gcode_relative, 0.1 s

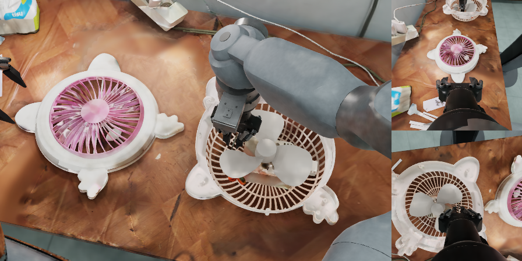R 506 -38 24, 0 -1 -100, -5 100 -1, 15. L 409 393 59, 13 -41 -90, -96 -29 0, 86. Camera 16 -161 986, 45 19 -87, 39 -92 0

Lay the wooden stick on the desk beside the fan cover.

T1 G91 G1 X-0.1 Y-0.4 Z0.2 A-0.1 B0.0 C0.0 S0.0
T2 G91 G1 X0.0 Y0.0 Z0.0 A0.0 B0.0 C0.0 S85.7
